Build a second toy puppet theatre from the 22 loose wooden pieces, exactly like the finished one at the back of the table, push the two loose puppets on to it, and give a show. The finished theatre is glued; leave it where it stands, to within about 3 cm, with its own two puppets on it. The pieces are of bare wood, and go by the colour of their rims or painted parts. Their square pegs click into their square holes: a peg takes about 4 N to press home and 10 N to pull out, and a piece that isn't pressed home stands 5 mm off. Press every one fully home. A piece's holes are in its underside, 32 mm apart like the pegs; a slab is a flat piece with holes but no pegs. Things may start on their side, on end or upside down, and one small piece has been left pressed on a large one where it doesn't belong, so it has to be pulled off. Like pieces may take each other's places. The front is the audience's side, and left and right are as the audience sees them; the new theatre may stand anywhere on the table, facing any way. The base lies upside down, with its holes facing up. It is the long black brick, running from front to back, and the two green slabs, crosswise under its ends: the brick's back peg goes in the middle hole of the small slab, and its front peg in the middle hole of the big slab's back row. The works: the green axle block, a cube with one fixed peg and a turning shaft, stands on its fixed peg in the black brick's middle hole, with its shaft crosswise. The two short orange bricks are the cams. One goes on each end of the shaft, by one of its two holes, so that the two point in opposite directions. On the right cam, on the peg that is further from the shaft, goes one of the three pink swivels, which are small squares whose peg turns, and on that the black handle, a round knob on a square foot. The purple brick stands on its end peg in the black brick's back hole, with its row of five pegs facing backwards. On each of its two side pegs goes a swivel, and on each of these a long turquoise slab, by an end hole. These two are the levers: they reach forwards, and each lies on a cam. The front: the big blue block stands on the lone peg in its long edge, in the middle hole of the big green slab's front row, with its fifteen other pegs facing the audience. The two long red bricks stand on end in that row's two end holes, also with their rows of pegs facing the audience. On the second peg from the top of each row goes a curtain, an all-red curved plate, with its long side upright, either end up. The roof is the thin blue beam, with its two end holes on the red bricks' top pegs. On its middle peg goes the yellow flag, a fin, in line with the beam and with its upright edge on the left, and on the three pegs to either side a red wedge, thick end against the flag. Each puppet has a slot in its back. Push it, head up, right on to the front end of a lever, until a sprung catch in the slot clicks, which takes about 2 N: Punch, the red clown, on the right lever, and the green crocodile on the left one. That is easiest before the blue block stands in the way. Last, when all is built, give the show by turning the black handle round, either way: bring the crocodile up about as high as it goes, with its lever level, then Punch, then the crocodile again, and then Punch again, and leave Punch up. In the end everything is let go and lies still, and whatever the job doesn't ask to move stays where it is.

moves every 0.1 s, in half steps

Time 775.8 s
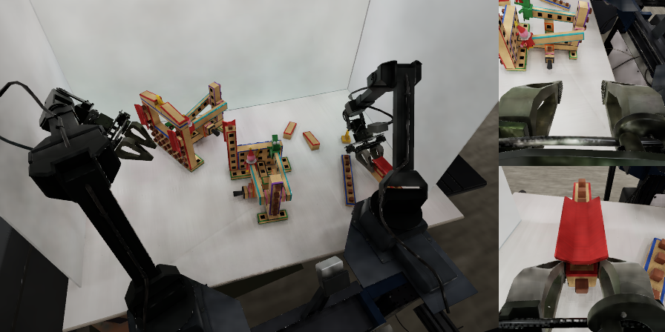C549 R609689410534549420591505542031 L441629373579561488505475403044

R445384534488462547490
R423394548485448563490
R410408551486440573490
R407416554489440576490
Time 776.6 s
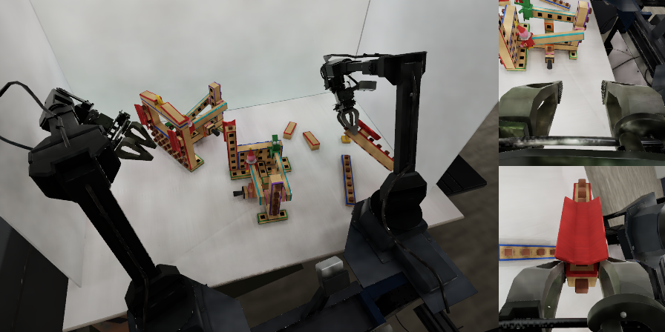C549 R582659423535567435505568573031 L441629373579561488505475403044

R397440528487430580490
R397446528490428580490
R394452528490426580490
R393454529493426580490
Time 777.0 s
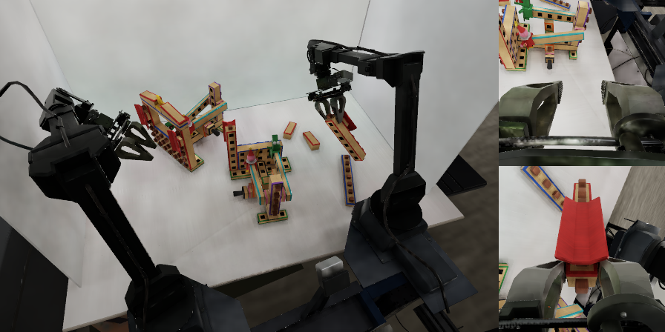C549 R566651427526577442440560553031 L441629373579561488505475403044

R390460529494424579490
R386462527496422578490
R382474525497420576490
R382488522499418575490
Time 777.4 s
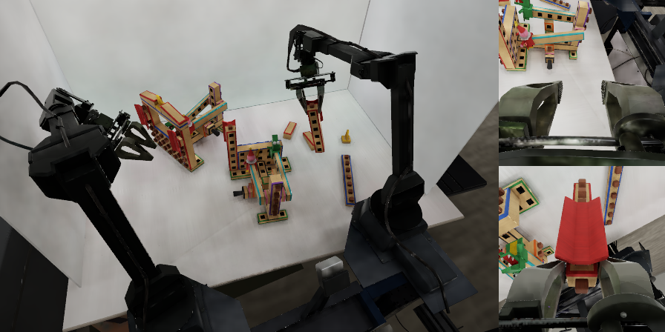C549 R548645431514585450403523511031 L441629373579561488505475403044

R394518518501436560490
R408538513504452547490
R439552505501476526490
R465556499498492510490
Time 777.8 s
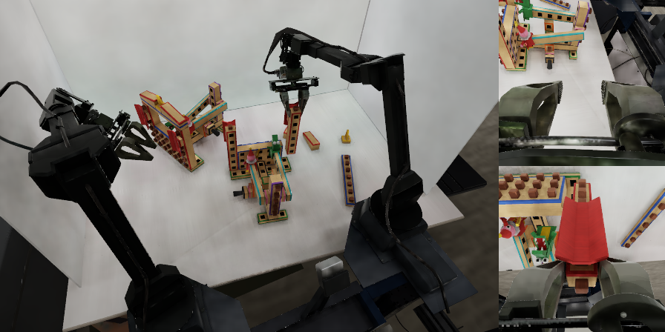C549 R535650432506588453401500486031 L441629373579561488505475403044

R482540497
R486524496
R487512498
R486510496
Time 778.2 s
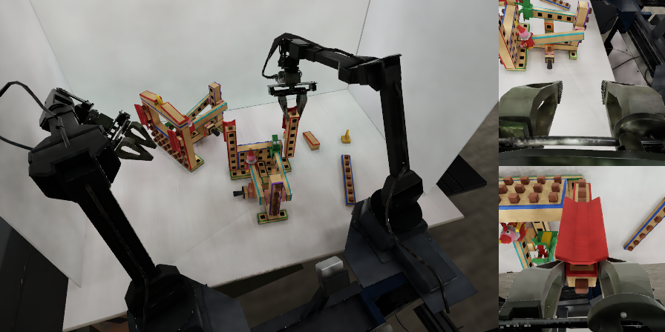C549 R534654432506587452401499486031 L441629373579561488505475403044

R489506499
R492504499
R496502501
hold
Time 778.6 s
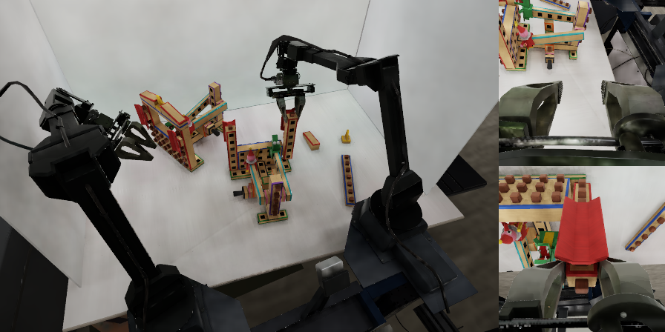C549 R533655431506587451401498485031 L441629373579561488505475403044

R500498503
R498498504
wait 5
R496502495
R493506492499498498490
R493506492
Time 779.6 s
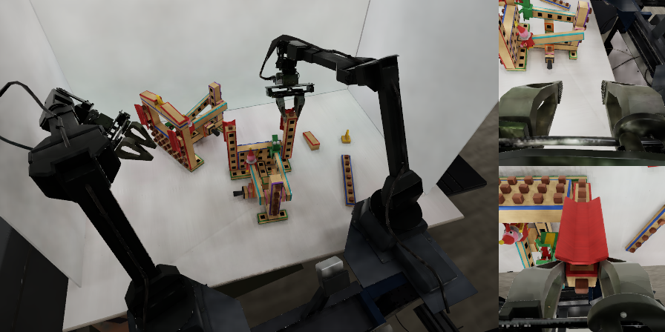C549 R532655432506587452401498485031 L441629373579561488505475403044

R495506494
R497506497
R497506497
R497506497
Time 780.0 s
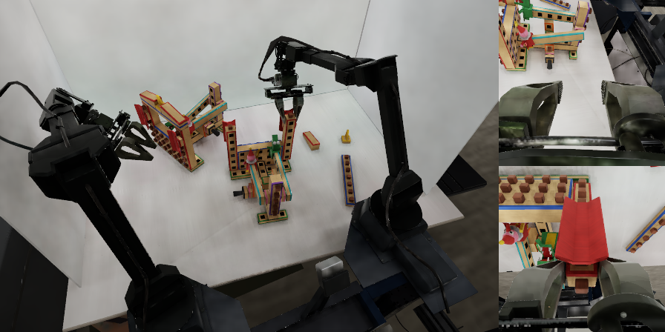C549 R532656431506587451401498484031 L441629373579561488505475403044

R499506498
R497504497
R499504496
R499502496
R499502496
hold
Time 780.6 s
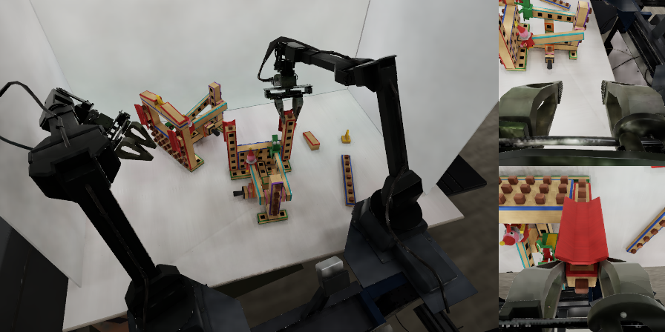C549 R532656431506587452401498484031 L441629373579561488505475403044

hold
hold
hold
hold
